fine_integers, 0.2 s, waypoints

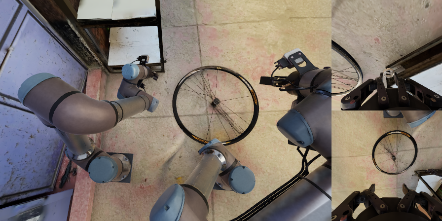R 369 -365 530, 49 0 -87, 2 100 1, 88. L 594 148 152, 47 -24 -85, 53 85 5, 38. Camera 72 -1 1083, 28 5 -96, 6 -100 -4
36854,-36512,53048,338,26248,74,8759,59423,14798,15207,7305,24867,-1347,3818

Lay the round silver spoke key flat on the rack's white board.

36855,-36510,53050,338,26247,74,8760,68214,20094,17996,2764,25217,-439,43
